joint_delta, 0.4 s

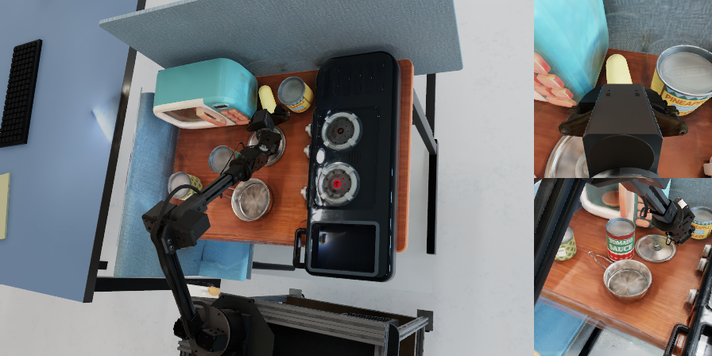R joints -10 45 3 115 28 -129, 491 -28 23, 79 24 -57, 26 -96 -4, 40. Camera 160 -499 892, 17 46 -87, 11 -89 -45

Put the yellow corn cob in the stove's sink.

R503510487495498518478
